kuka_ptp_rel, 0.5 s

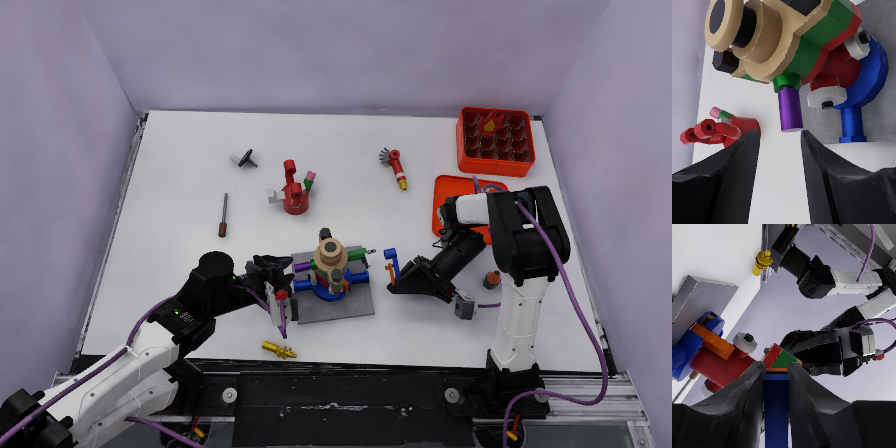R joints 9 121 64 -87 -55 91, 194 -113 97, -60 73 -33, -57 -9 82, 15. L joints -34 46 17 6 25 59, 218 102 145, 46 -82 -35, -70 -8 -71, 30. Camera -166 15 965, 51 0 -86, 0 -100 0

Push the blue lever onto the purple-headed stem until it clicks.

R: PTP_REL {A1 -0.22, A2 0.94, A3 -0.71, A4 0.36, A5 -0.66, A6 0.68}
R: GRIP(0.0)
L: PTP_REL {A1 -0.03, A2 -0.12, A3 0.18, A4 -0.36, A5 -0.04, A6 -0.04}
L: GRIP(28.7)
